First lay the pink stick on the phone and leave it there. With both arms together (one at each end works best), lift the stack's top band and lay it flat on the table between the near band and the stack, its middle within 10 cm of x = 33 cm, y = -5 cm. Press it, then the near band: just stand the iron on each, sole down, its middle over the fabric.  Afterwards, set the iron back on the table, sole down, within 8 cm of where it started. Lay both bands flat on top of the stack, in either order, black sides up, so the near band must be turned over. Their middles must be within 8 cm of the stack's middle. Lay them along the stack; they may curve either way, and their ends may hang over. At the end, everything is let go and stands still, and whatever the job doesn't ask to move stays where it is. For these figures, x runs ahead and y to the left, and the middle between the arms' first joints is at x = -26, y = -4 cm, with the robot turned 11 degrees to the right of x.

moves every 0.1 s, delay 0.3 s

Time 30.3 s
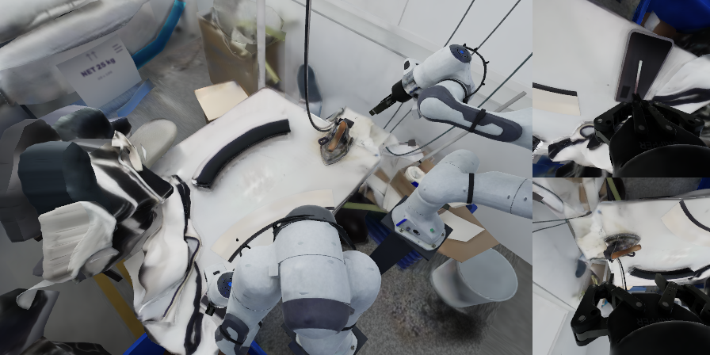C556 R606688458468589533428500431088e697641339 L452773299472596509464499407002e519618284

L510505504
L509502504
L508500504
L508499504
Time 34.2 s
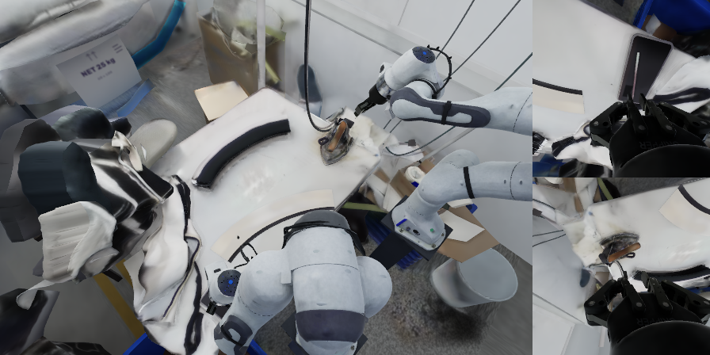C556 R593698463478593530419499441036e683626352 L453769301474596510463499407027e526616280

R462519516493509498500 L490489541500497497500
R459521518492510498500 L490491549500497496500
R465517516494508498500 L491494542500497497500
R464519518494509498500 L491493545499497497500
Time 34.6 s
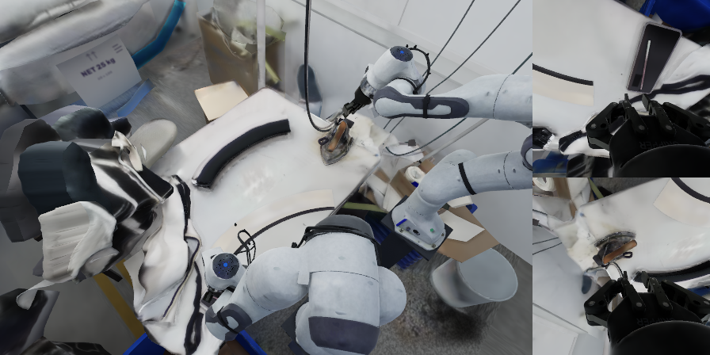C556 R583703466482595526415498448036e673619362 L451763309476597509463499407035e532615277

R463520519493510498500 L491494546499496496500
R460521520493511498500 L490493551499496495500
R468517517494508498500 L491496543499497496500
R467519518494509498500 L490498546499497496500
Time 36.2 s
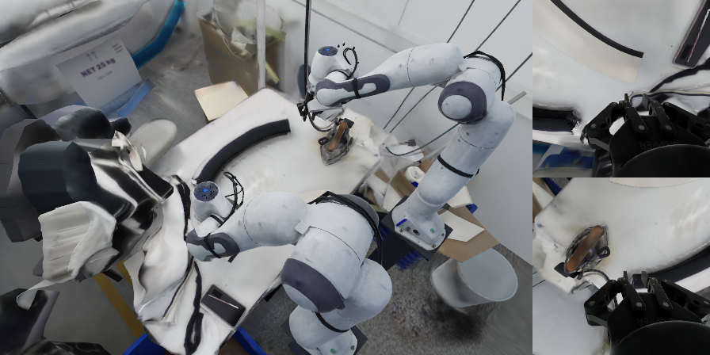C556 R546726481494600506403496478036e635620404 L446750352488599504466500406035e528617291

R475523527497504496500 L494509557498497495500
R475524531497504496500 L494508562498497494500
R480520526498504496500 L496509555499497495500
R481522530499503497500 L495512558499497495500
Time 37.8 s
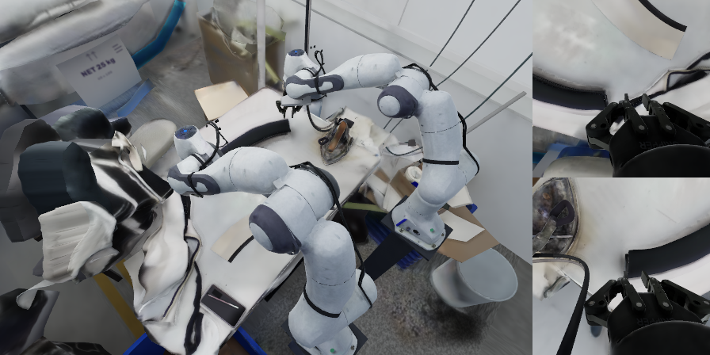C556 R526750511498600499401498489036e612648433 L434742395497600499469498405035e515630319

R502499503501498497500 L494528550501498496500
R501500502 L495528547501499496500
R500502502 L497527544502499496500
R500502501 L499527541502499496500
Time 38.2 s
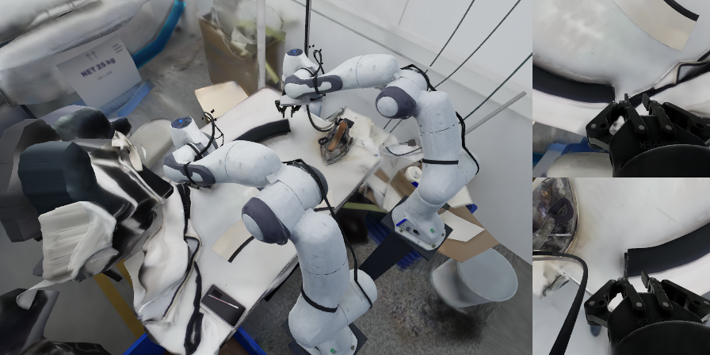C556 R526750511499600499401499489036e611650434 L429743405497600498469497405035e511637326

R500502501 L502526538502498496500
L504526535502498496500
L505525535502499496500
L506525534503499496500
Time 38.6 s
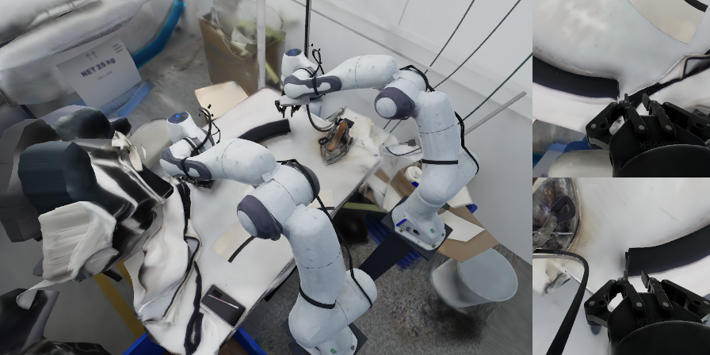C556 R526750512501600500401501487036e611650434 L425744410497600497469497405035e507642330

L506526534503499496500
L508526531503499496500
L510526528502499496500
L511525526502499495500
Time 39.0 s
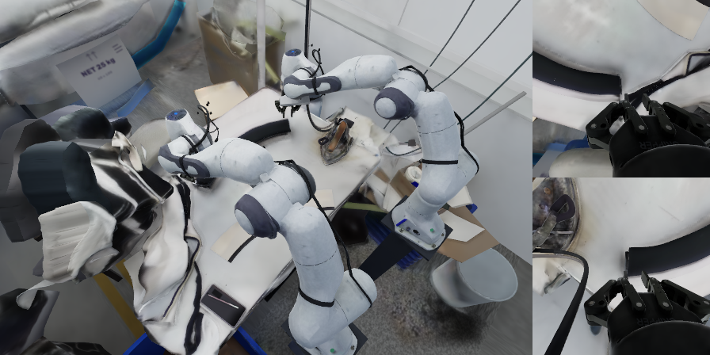C556 R526750512501600500401501487036e611651434 L423744413497600497469497405035e506645332

L512525525502499495500
L512524525502499496500
L513524525503499496500
L511524522502499497500
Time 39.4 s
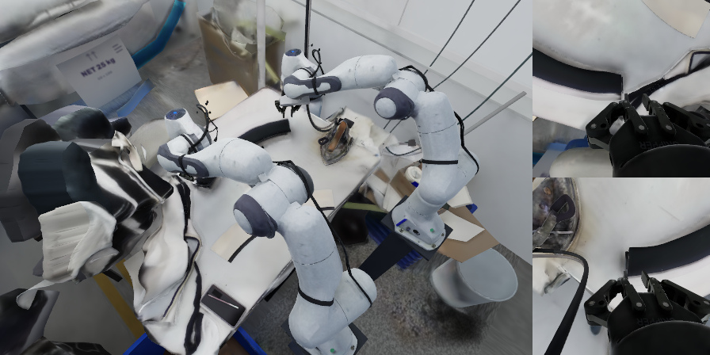C556 R526750512501600500401501487036e611651434 L422745414497600497469497405035e505647333

L506520515
L501515508
L499508503
hold
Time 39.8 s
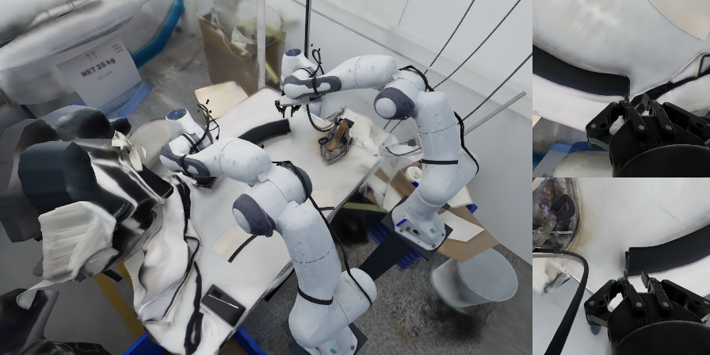C556 R526750512501600500401501487036e611651434 L426748419501600500470500405035e504650335

L500497499
L500496498
L500497497
L501498497
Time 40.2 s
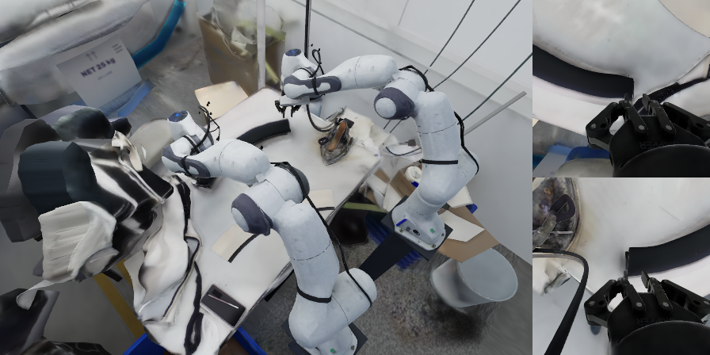C556 R526750512501600500401501487036e611651434 L426752421501600500470500404035e503653337

L501498497
L502498497
L502498497
L503499497
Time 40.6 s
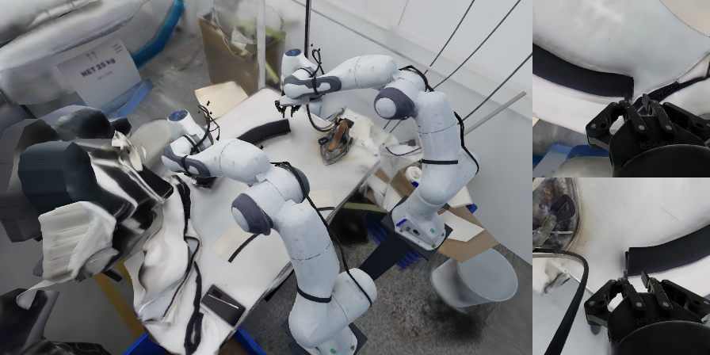C556 R526750512501600500401501487036e611651434 L425751421501600500470500404035e503653337

L503500497
L503500497
L502500498
hold
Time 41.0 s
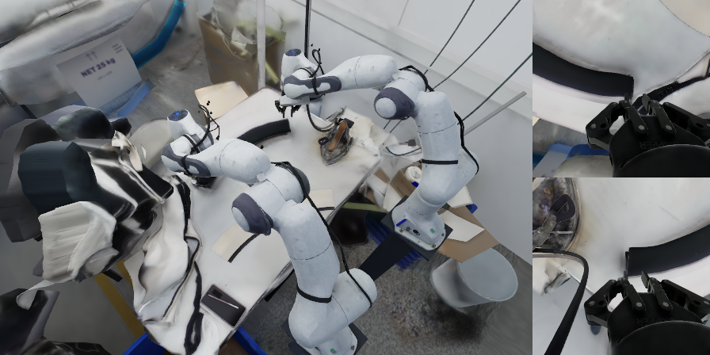C556 R526750512501600500401501487036e611651434 L425751421500600500471500404035e503653337

hold
hold
hold
hold
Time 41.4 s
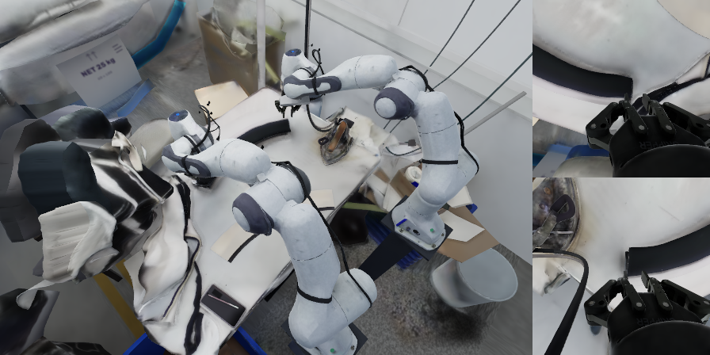C556 R526750512501600500401501487036e611651434 L426751421500600500471500404035e504652336

R501511500 L500512502
R502521501 L500521504
R501527503 L501528505500499500500
R499528506 L500530507
R497523508 L498524507
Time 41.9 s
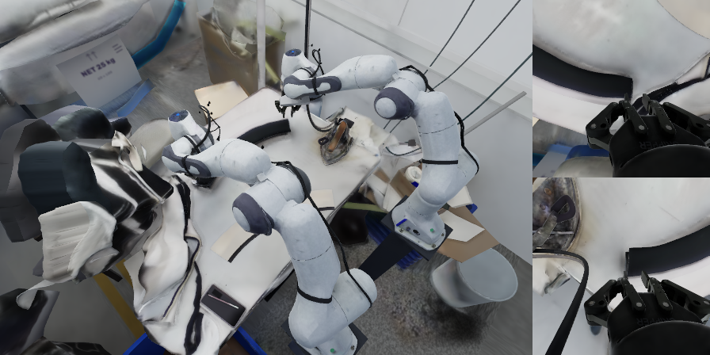C556 R526751511501600500401501487036e611651434 L426751420500600500471500404035e504652337

R496521510 L497521507
R496519510 L497518507
R496518510 L497516507
R496518510 L497516507
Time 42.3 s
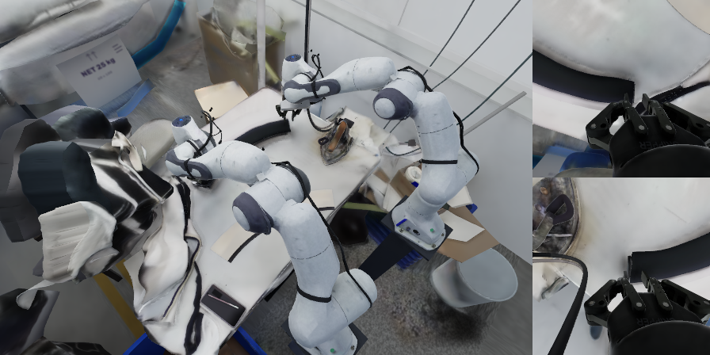C556 R527757510502600498401502487036e610652434 L427758421500600499471500404035e504653338

R496515510 L497513507
R496514509 L497514507
R496515509 L497514507
R496515509 L497515507
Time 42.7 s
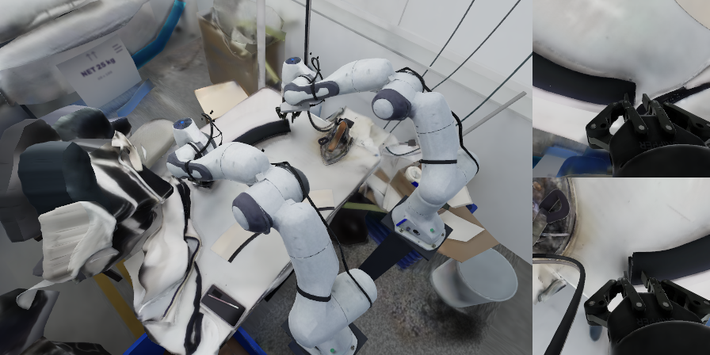C556 R527760510502600498401502487036e610653435 L427761421500600499471499404035e503655338

R496514509 L498513507
R496511509 L498511507
R496509509 L498509507
R496508509 L498507507
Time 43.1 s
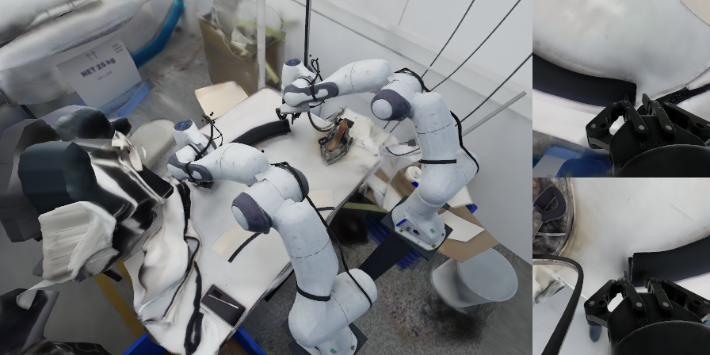C556 R527762510502600498401501487036e609654436 L427763421500600499471499404035e503656339

R496508509 L497507506
R496508509 L497507506
R497508508502501501465 L497506505500499499465
R498507506501501501465 L497505505500499499465
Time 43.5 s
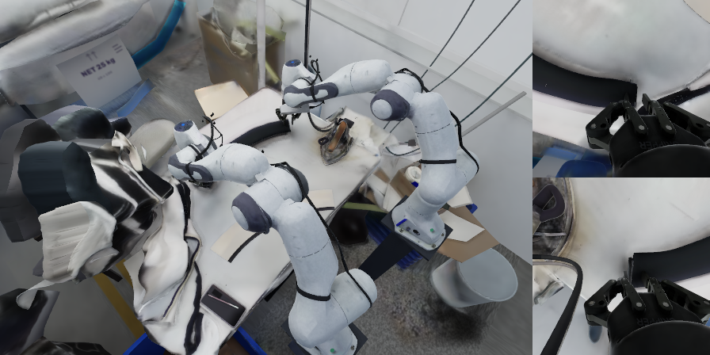C556 R527762511501600498401501487036e609654436 L427763421500600499471499404035e503656339

R498507505501501500465 L498505502500499499467
R501507502500500499482 L497505497499500499482
R499505501500500500492 L499503496499500499492
R499503501500500500492 L499501496499500499492
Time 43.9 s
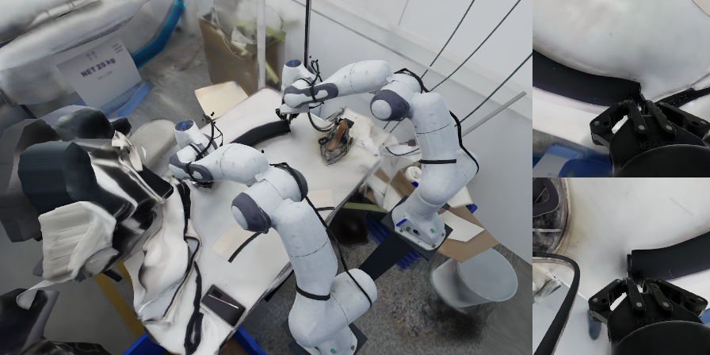C556 R526763512500600500401500488014e609655436 L427764423500600501472501404013e503658340

R499504500500500500492 L500501496499500500492
R499504500 L500501496
R499504500 L500501496
R499503500 L500501496
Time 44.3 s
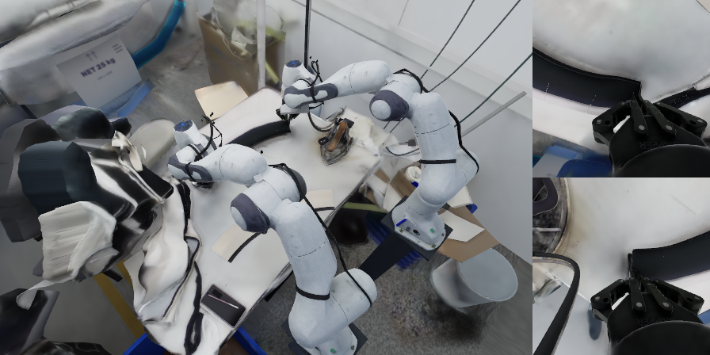C556 R527764513500600500401500488009e609655436 L426765423501600501472501404009e502658340

R499503500 L500501496
R499504500 L500501496
R499504500 L500501496
R499503500 L500501496
R499503500 L500501496
R499503500 L500501496
R499503500 L500501496
R499503500 L500501496
R499503500 L500501496
R500490497 L501488495
R500476495 L502474493
R504457484 L504455486
R507439473499501499492 L506437479499502500492
R514442457499503499492 L508439471499503500492
R519453445498505499492 L510449463499505501492
R524468437498506499492 L511465456498506501492
R522480448497505499492 L511479461498506501492
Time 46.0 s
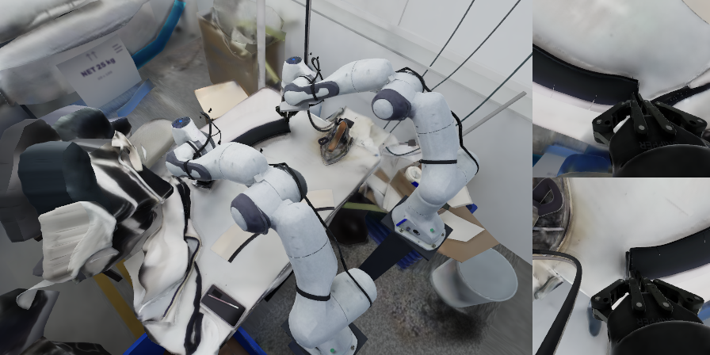C556 R526757512499600502401499487009e610652434 L426758423501600501473501404009e502656338

R522487449498505500492 L510487461498506502492
R521490448498506501492 L508489461499507502492
R521491444498507501492 L508490459499507503492
R518489452498506501492 L507488464499507503492
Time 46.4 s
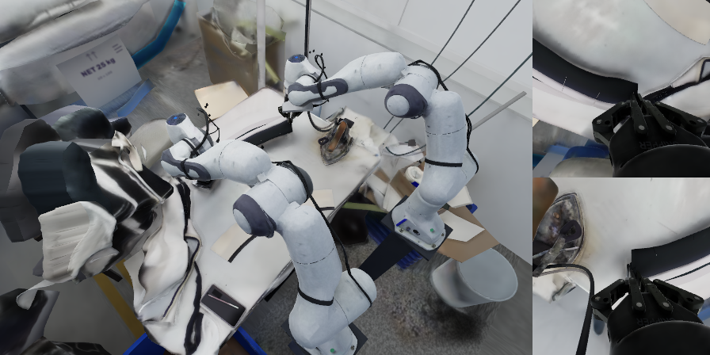C556 R529749500501600502401501490009e614641426 L427750416503600501471501404009e505647333

R519487450499506501492 L507486463499507503492
R520487449499507501492 L508485462499507504492
R522488444499507501492 L508486459500508504492
R519488453499506501492 L508486464500507503492
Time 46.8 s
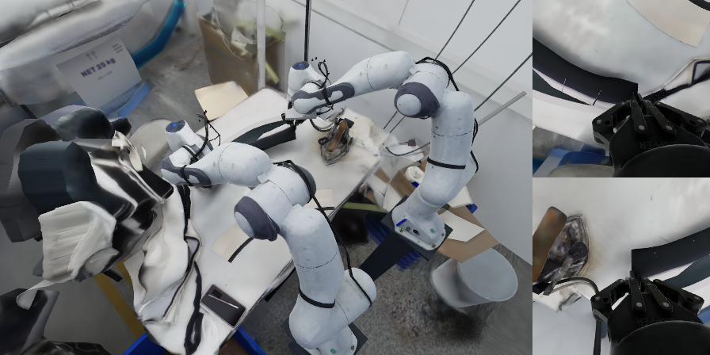C556 R533750489501600501400501493009e618634421 L428751408504600500468501405009e506643330

R520488451499506502492 L509486463500507503492
R521488449499507502492 L509486461500507503492
R523489444499507502492 L509487459500508504492
R520489453499506501492 L509487465499507503492
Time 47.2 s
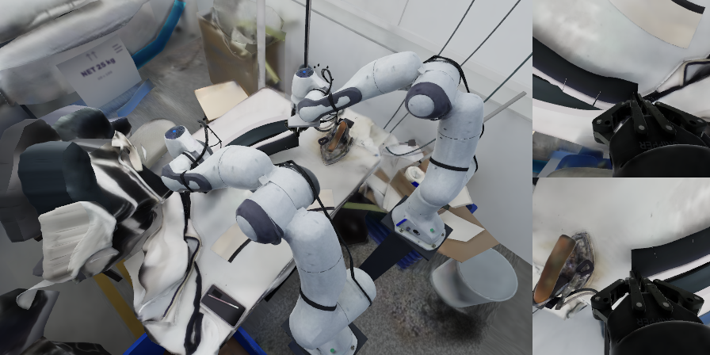C556 R536750478502600501400502496009e621629415 L429751401504600500465501406009e507639326

R521489452499506501492 L509487463499507503492
R521489451499507501492 L509487462500508503492
R523491446499508501492 L509488459500508504492
R520490455499507501492 L509488465500507504492
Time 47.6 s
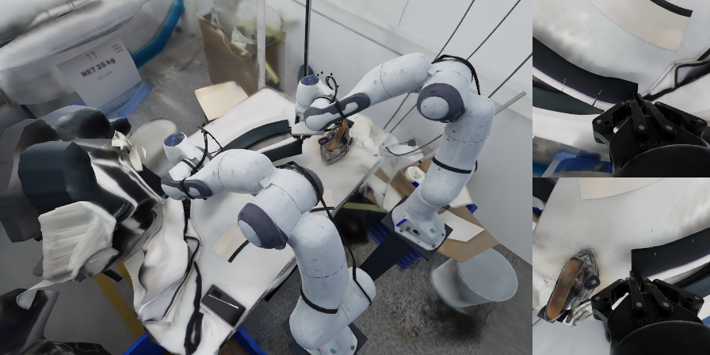C556 R540750467501600501400501500009e625625409 L430751394504600500462501408009e509635322

R520498456499506501492 L510496465500507503492
R520506457499506502492 L511504465500507503492
R521515455499506502492 L510512463500507503492
R519525460499505501492 L510522465500506503492
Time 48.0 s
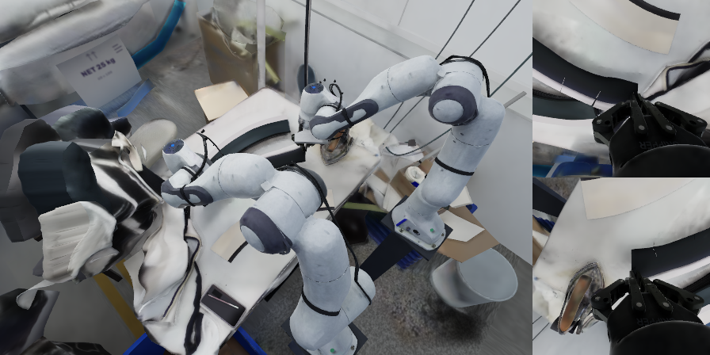C556 R543750455502600501400502504009e629622403 L430751387503600500458501409009e510632319

R517531467500504501492 L510528469500505503492
R514534475500504501492 L509531475500505503492
R510527483500503500492 L508524482500504503492
R508527488 L506523487501504502492
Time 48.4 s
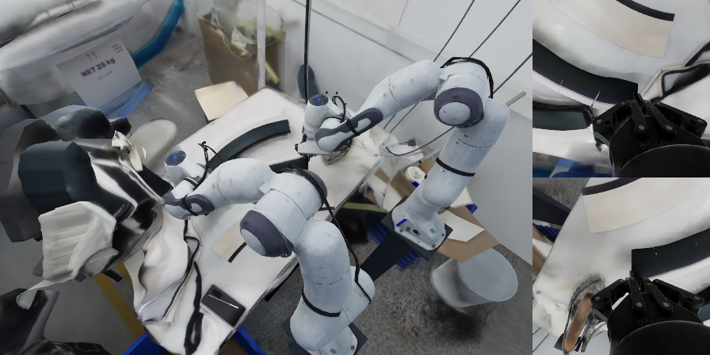C556 R547757446501600500400501506009e630621401 L431758379503600499456501410009e510632318

R506524491 L504520491501504502492
R505522493 L504518492501504502492
R506519493 L504515493502503501492
R506515494 L504511494502503501492
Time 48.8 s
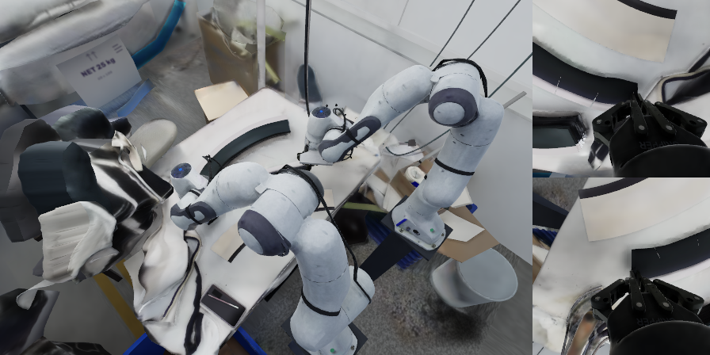C556 R549766441500600500400500507009e627622403 L433768374502600498455499411009e508633319

R506511495 L505507496502503501492
R506508496 L505504497502503501492
R506507497 L505503498502503501492
R506507497 L505503499503503501492
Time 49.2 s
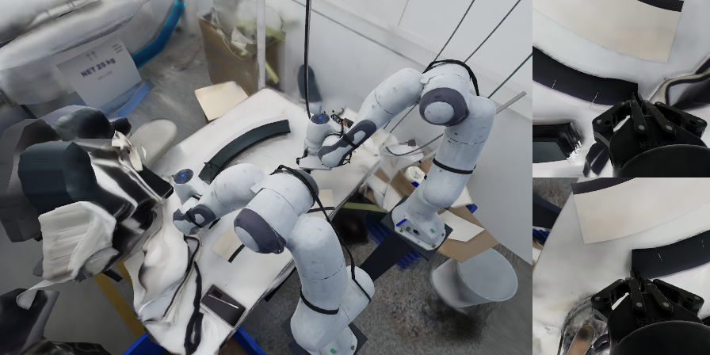C556 R549773440500600499400500507009e623625406 L432775373501600497455498411009e506636321

R506507497 L505504499503503501492
R505506497 L505503499503503501492
R505503497 L505500498502503500492
R505500497 L505497498502503500492
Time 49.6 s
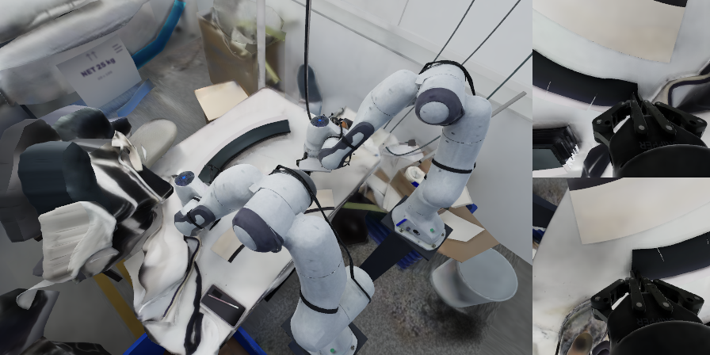C556 R549776440500600499400500507009e621626407 L432778373501600497455498411009e505637322

R505498498 L505496498502503500492
R504497498 L505496498502503500492
R504497498 L505496498502502500492
R504497498 L505496498
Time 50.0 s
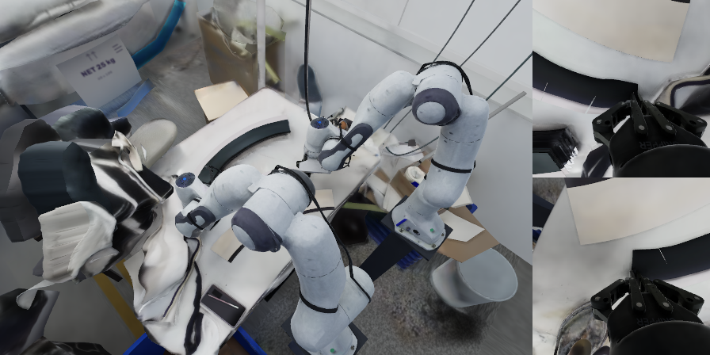C556 R549778440500600499400500507009e620627408 L432779373501600498454498411009e505638322

R504496498 L505496498
R504496499 L505495498
R503496500 L505495498
R503496500 L505495498
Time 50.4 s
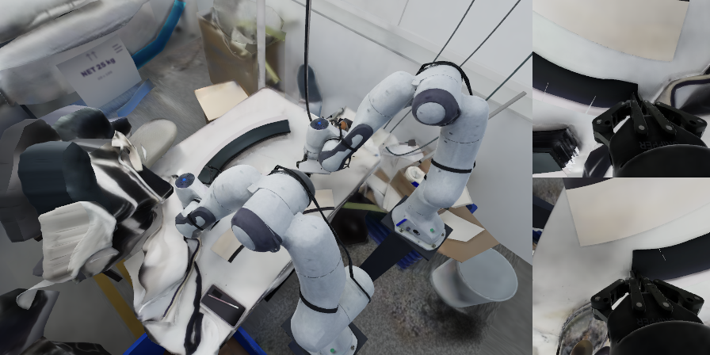C556 R550778439500600500400500509009e620627408 L432779373501600499453499412009e505638322

R501497500 L503496498
R500498500 L501496499
L499497500
L499498501
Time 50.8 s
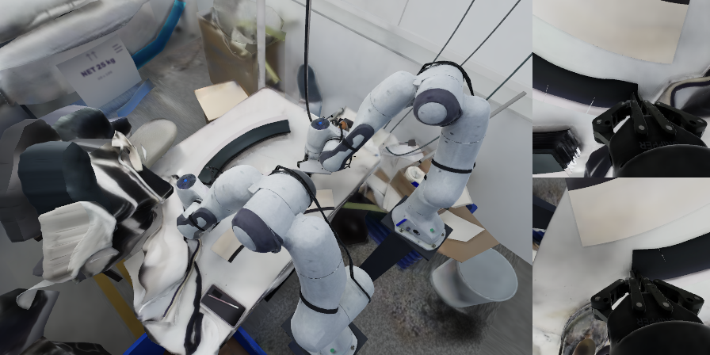C556 R551778439501600500400501509009e620626407 L434779372501600499453500412009e505637321

hold
hold
hold
hold
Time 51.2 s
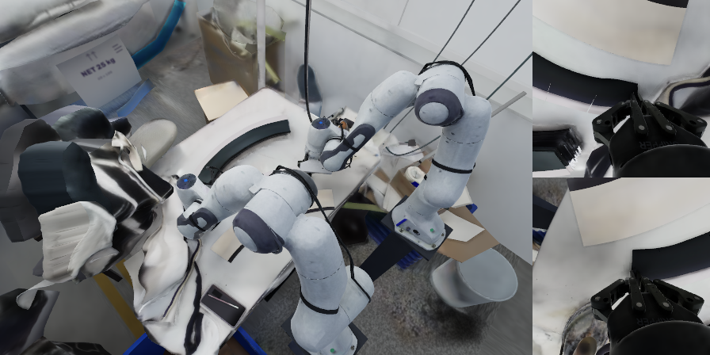C556 R551777439500600501400500509009e621626407 L434778372501600500453500412009e506636321

R499501499500500500518 L499501500500500500527
R499501499500500500518 L499501500500500500527
R499501499500500500518 L499501500500500500527
R499501500499500500508 L499501500500501500515
L499501501
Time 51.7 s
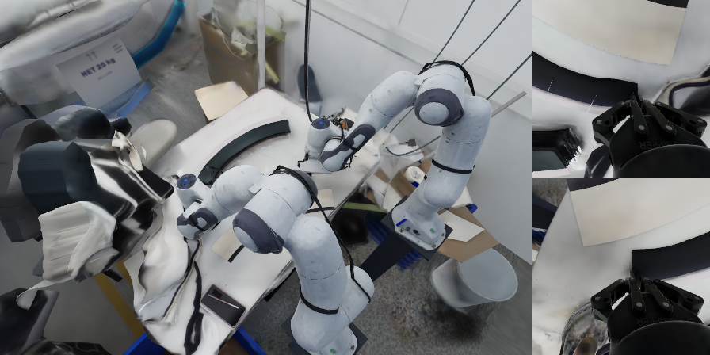C556 R551777439500600501400500509014e621626407 L434778372501600500453500412014e506636321

L499501501
L499501501
L499501501
L499500501
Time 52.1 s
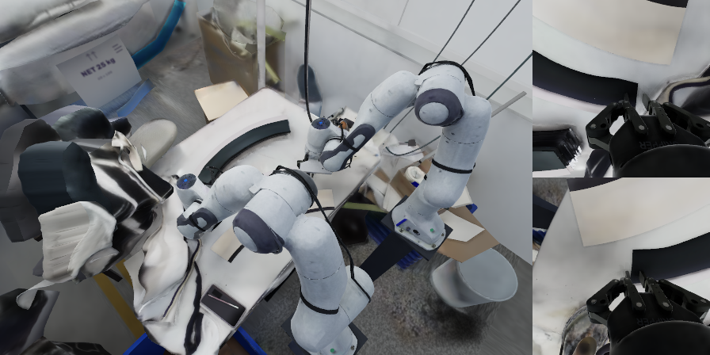C556 R551777439500600501400500509027e621626407 L434778372501600500453500412035e506636321

L499500501
L499501501
L499500501
R500488500 L499488501
R500474500 L499475501
R500453500 L500463500
